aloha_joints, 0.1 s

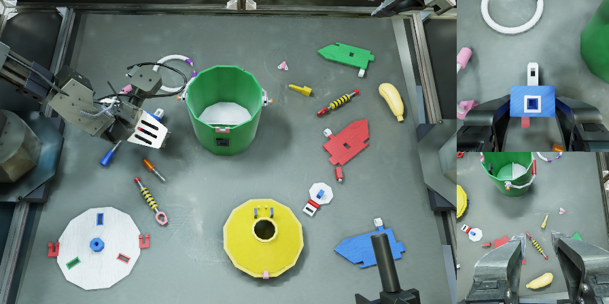R joints -54 -32 24 32 73 -55, 154 -218 310, 1 64 -77, 100 0 1, 28. L joints -3 2 54 53 34 -112, 80 191 15, 45 -21 -87, -45 -89 -2, 44. Camera -374 3 836, 44 2 -90, 3 -100 -1
[-0.055, 0.036, 0.945, 0.929, 0.592, -1.948, 0.69, -0.935, -0.563, 0.426, 0.556, 1.270, -0.965, 0.44]

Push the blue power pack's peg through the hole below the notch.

[-0.062, -0.056, 0.912, 0.772, 0.652, -1.774, 0.00, -0.935, -0.563, 0.426, 0.556, 1.270, -0.965, 0.44]
